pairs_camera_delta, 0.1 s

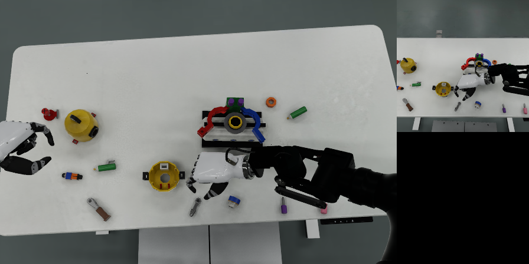R 4 160 896, -36 82 45, -88 -45 12, 24, tips -42 127 187, -45 171 205, -49 122 151, -69 128 142, -89 134 133. L -320 41 762, 65 23 72, 11 -97 21, 24, tips 37 99 198, 41 158 210, 44 111 155, 65 115 148, 87 119 142. Camera 959, 0 -30 -95

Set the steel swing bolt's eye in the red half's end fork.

R: position x=-1 y=+4 z=+4 rotation rx=+0.0 ry=+0.2 rz=-0.5 grip=+6 thumb thumb_x=+0 thumb_y=+1 thumb_z=+0 index index_x=+0 index_y=-1 index_z=+0 middle middle_x=+0 middle_y=+0 middle_z=+0 ring ring_x=+0 ring_y=+0 ring_z=+0 | L: position x=+0 y=+0 z=+0 grip=+1 thumb thumb_x=+0 thumb_y=+1 thumb_z=+0 index index_x=+0 index_y=-1 index_z=+0
